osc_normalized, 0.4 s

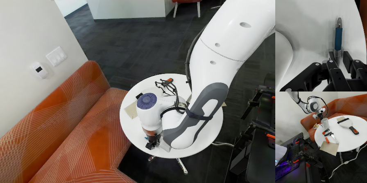R 549 313 19, 0 0 -100, 0 100 0, 22. Camera 354 528 718, 50 -48 -72, -82 -54 -20

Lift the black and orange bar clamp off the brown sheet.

[-0.006, -0.022, 0.522, -0.005, -0.006, -0.026, 0.50]
